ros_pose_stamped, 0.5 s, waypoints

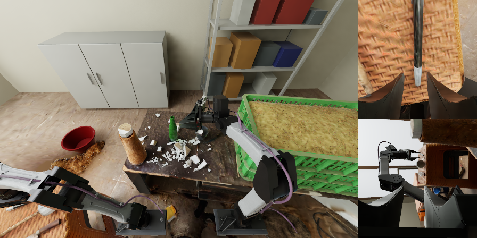R 335 37 321, 18 97 -18, 10 -20 -97, 28. L 56 679 164, -11 30 -95, 94 35 1, 30. Camera -106 49 802, 70 1 -71, 0 -100 -1
right_pose: {position: {x: 0.3350, y: 0.0367, z: 0.3206}, orientation: {x: -0.766, y: 0.018, z: -0.104, w: 0.634}}
right_gripper: {position: 0.0279}
left_pose: {position: {x: 0.0562, y: 0.6791, z: 0.1637}, orientation: {x: -0.562, y: -0.811, z: -0.094, w: 0.131}}
left_gripper: {position: 0.0301}

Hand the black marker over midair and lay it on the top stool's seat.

right_pose: {position: {x: 0.3348, y: 0.0367, z: 0.3204}, orientation: {x: -0.767, y: 0.019, z: -0.104, w: 0.633}}
right_gripper: {position: 0.0280}
left_pose: {position: {x: 0.0486, y: 0.6843, z: 0.2273}, orientation: {x: -0.538, y: -0.796, z: -0.154, w: 0.231}}
left_gripper: {position: 0.0304}
